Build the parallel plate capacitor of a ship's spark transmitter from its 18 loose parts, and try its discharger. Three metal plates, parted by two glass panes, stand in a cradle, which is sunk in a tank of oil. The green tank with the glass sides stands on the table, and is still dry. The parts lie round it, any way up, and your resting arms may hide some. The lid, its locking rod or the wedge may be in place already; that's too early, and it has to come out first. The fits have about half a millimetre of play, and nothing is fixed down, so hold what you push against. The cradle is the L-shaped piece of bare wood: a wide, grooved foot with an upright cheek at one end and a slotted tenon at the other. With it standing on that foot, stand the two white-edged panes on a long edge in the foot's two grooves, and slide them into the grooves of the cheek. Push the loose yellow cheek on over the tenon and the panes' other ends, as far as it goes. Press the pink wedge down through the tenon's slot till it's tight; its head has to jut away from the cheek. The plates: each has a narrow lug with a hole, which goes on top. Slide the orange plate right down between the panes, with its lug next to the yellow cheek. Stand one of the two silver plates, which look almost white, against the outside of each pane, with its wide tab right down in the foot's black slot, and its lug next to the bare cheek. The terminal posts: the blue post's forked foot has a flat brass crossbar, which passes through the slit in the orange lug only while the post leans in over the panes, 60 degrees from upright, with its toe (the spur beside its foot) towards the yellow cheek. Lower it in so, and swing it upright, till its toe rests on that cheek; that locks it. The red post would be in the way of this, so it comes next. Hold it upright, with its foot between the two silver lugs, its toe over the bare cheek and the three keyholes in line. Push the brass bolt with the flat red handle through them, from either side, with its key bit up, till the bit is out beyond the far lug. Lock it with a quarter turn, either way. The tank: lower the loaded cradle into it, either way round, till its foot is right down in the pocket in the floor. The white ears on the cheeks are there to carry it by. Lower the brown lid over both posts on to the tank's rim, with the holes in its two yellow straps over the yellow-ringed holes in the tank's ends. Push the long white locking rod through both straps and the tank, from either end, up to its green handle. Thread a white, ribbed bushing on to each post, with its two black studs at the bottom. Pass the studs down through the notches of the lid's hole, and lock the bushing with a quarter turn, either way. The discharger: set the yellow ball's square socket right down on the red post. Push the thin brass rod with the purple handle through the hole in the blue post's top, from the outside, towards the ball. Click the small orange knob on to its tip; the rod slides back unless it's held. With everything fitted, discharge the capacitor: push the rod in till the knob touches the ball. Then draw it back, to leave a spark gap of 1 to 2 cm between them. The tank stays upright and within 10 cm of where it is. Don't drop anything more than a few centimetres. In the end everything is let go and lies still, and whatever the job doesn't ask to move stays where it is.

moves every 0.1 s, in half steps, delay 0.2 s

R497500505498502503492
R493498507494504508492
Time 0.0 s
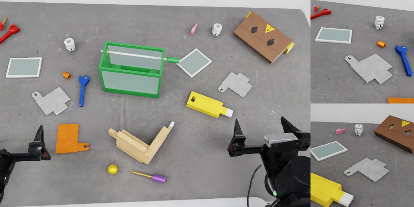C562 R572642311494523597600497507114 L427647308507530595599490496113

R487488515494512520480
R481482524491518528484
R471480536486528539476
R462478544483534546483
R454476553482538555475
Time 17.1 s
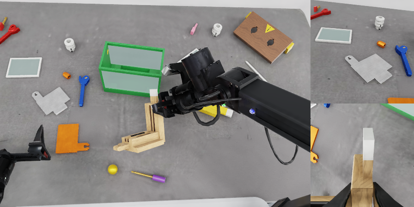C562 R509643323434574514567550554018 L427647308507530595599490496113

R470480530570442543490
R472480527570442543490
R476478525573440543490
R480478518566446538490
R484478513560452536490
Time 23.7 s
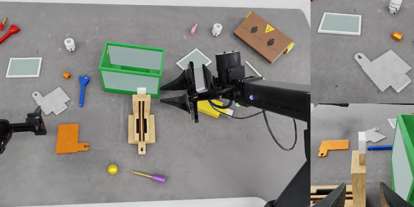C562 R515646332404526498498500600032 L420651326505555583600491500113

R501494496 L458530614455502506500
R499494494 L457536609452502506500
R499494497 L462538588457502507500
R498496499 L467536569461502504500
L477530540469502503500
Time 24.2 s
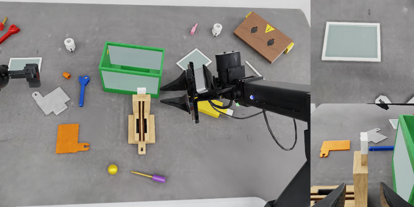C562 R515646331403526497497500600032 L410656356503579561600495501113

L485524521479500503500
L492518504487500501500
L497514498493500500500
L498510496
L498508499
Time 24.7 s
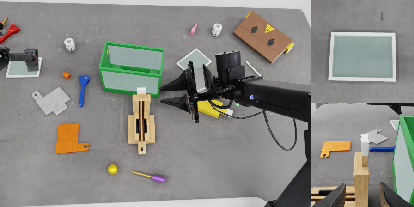C562 R515645331403525497497500600032 L407659362502587550600496502113

L498508499
L498510499
L498506499
hold
hold
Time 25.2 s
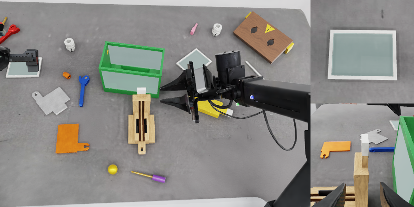C562 R515645331403525497497499600032 L407660362503587549600496501113

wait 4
L499510504
L498518511
L494534523
L493540532504500501500
L493528524
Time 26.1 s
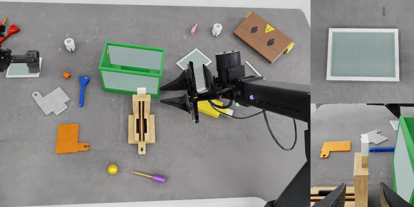C562 R515645331403525497497499600032 L407664364503588548600496501113

L495520521
L496520519
L498522518
L498514513
L499510512
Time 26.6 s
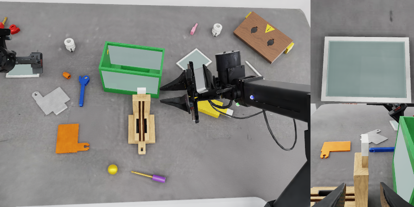C562 R515645331403525497497499600032 L406671368503587548600496502113

L499510512
L500512510
L500512510
L502512511
L502512511
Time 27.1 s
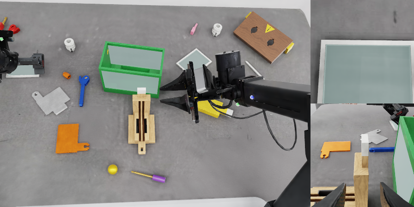C562 R515645331403525497497499600032 L405674370503587549600496502113

L502506508
L502504504
L503504499
L504506498
L504504498
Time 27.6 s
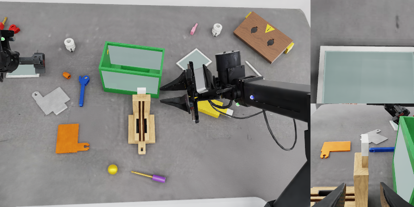C562 R515645331403525497497499600032 L405675371502587550600497502113

L503504499
L503504499
L503504499
L504504498
L504504498
L504504498
L504504498
L504504498
L504502498
L502502497
L502502497
L502502497
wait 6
L503502499500500500460
L502502501500500500460
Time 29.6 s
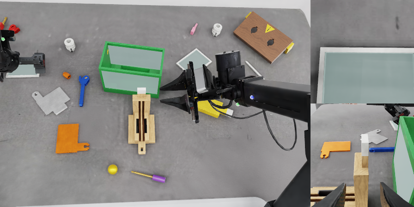C562 R515645331403525497497499600032 L405675371502586550600497501113

L500500500500500500460
L500502500500500500460
L502500501500500500460
hold
hold
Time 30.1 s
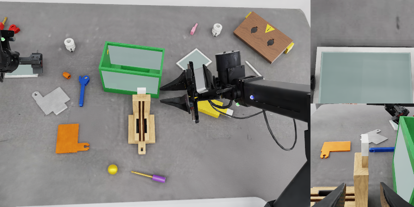C562 R515645331403525497497499600034 L405675371502586550600497501100

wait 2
R502500494508498496508 L500492500
R502500487517496492508 L500486500
R502502472536494483520 L499460502
R503506461549492475516 L498434503
R506508448563486468522 L501404503502498501490
R509510441572484462515 L502378508504494501490
R510512439576482460509 L525390488496484492490
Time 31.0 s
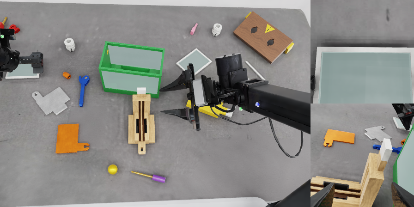C562 R515644323407538500488471595061 L407669369505589545600493501100

R511510442579482459500 L548414470487478484490
R512512443579484459500 L575448447476468471490
R512510443576484460500 L592464437470462465490
R513508446578484461500 L602472432467458463490
R513504449579484459500 L605474431466454462490
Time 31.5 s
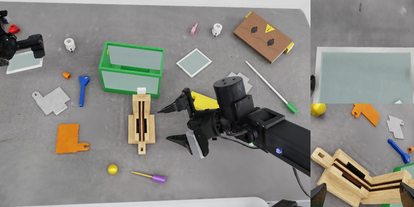C562 R516645305421559517459429558070 L423654359516594530595476522100

R514504451579486459500 L602474432466452462490
R514502454578486461500 L602476432466454462490
R517500461570490465500 L604478433466454462490
R514494469564492471500 L607478435466454462490
R512494482547496481500 L608478438467454460490
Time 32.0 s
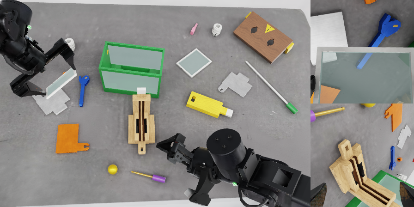C562 R518647289435562543432427503070 L450651341542591507569464563100

R510492492532500488500 L608480441467454460490
R506490502518502495500 L605480446468456461490
R504492505510502500500 L604478450471456461490
R501494506 L597478457474458463490
R501496506 L594478462476462464490
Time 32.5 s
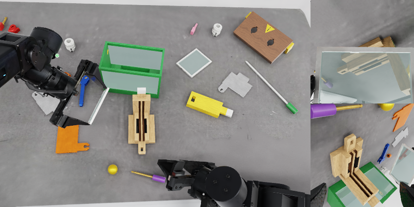C562 R519647285438557554426435484070 L476649322568573497531476592100

R499494504 L584480470478464468490
R501494503 L579482474482468470490
R501496503 L562494487488472475490
R501496503 L548506497493478478490
L531516511501484484490
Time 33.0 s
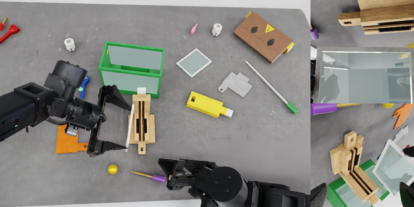C562 R519647286439557555425435483070 L495651309583556499504497600100

L519518518505490489490
L511510522510494492490
L506498523513496495490
L504488522514498497490
L504484519512498496490
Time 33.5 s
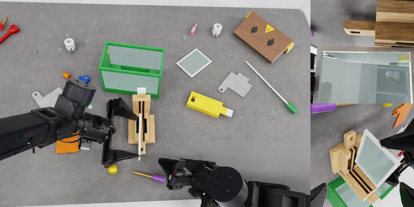C562 R519647286439556555426435483070 L499658309586551501497502600100

L502484518511498498490
L502482518512498496490
L502484518514498497490
L502484518513496499490
L501488516510496500490
L501492513507498500490
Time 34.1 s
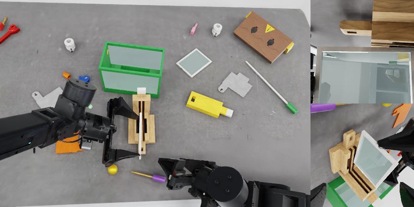C562 R519647286439556555426435483070 L499657309587550503497500600100

L500496507
L499498504
hold
hold
hold
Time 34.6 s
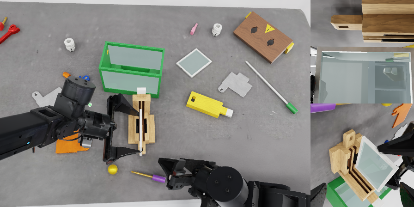C562 R519647286439556555426435483070 L499657311586550505496498600100

L499502504
L498504506
L498508513
L498510518502500501490
L496508517
L497506512
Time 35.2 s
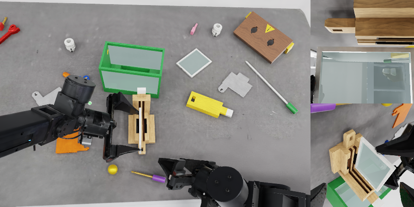C562 R519647286439556555426435483070 L498658313586551506495496600100

L498506506
hold
L501502496
hold
L502506497
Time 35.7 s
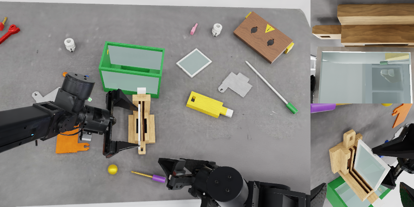C562 R519647286439556555426435483070 L498659316586551507495495600100

L501510498
L500512500
L498516499
L498516499
L498518499
L498510499
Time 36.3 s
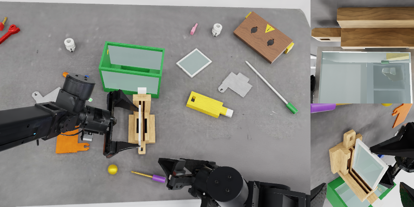C562 R519647286439556555426435483070 L498661315587550505496496600100

L498506499
L498506499
L498506499
L498506499
L498506499
L498506499
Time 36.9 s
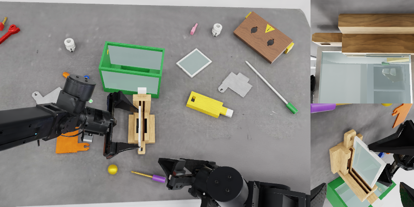C562 R519647286439556555426435483070 L498661315587550505496496600100

L498506499
L497506501
L498506499
L498504499
L498504499
L497504501
L497504501
L498504499
L500504500
L499504502
L499504502
L500502500
hold
L499500502500500500514
L499500502500500500509
L502500501501500498506
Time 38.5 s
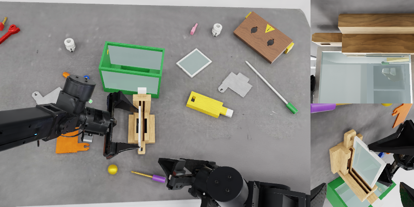C562 R519647286439556555426435483070 L498661315587550506496496600101

L507484500503504492500
L509482501503504492500
L508484498503504492500
L503484499502496494505
L497486498501488496505
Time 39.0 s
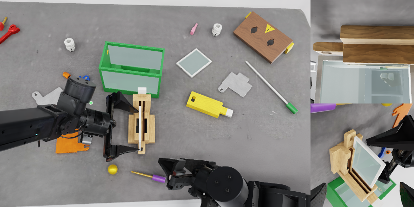C562 R519647286439556555426435483070 L498663315586551506495496600108

L489486498498474499500
L484486501499462502500
L482484505500458500500
L482486509500458500500
L487490515500470500500
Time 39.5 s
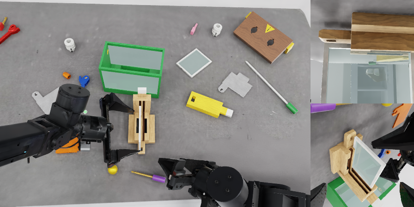C562 R519647286439556555426435483070 L495659314583550523476496597112

L493492522500480500500
L495498521500490500500
L496498519
L498498518
L499498516
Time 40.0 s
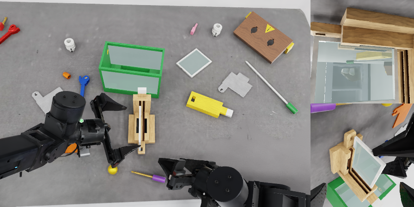C562 R519647286439556555426435483070 L493658317579551534463496593112

L498498513
L497498508
L499498502
hold
hold
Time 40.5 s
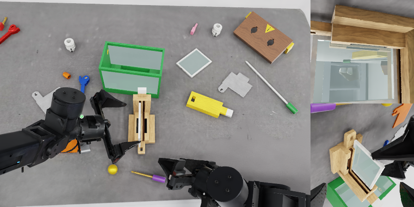C562 R519647286439556555426435483070 L493658318579550534462496593112

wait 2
L499500504
L500500507
L498500513
L498500518
L498500513
L499500512
L499500516
L498500513
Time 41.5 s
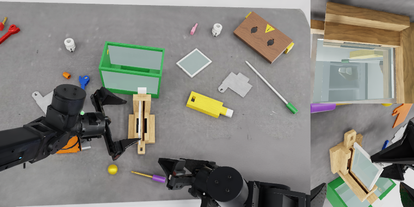C562 R519647286439556555426435483070 L493658321579550534462496593112

L499500509
L498500511
L498500511
L496500509
L496500509
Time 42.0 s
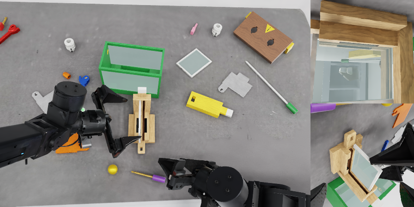C562 R519647286439556555426435483070 L494658322580550533463497593113

L496500509
L497500508
L497500508
L497500508
L497500505
L498500503
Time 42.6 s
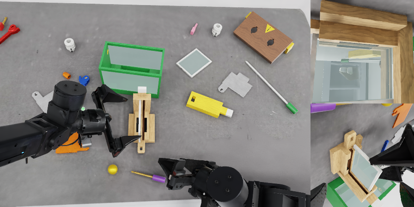C562 R519647286439556555426435483070 L493658323580550534463497593113

hold
hold
L501500503
L503498499
R499498504493506503508 L501496496
R497496508487512508508 L497494491
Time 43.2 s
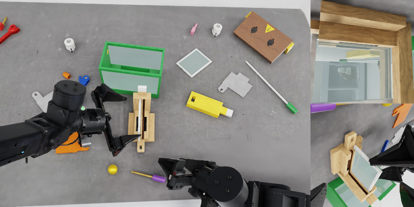C562 R519647286439556555426435483070 L493658323579550535462496592113

R496492517473524518520 L485478480
R495490521463534526516 L475466473
R494486527453544533524 L476466471497506498500
R493486532445552538517 L483476471494508498500
R493488534443556541514 L495490475492508497500
